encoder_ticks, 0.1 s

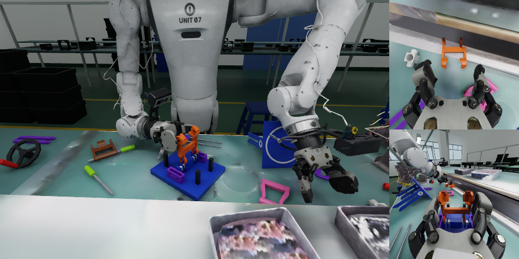R joints -90 -77 73 -93 -89 -35 -21, 410 -5 134, 59 79 19, 80 -60 2, 79. L joints 167 52 -128 -92 -60 34 28, 555 319 60, 74 18 -65, 23 -97 0, 93. Camera 844 18 394, -87 0 -49, 0 100 0
1024,1167,2876,988,1035,1649,1812,79,3951,2636,588,1004,1368,2436,2367,93

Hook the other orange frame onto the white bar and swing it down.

1027,1167,2873,1005,1026,1654,1795,39,3951,2636,588,1004,1368,2436,2367,92
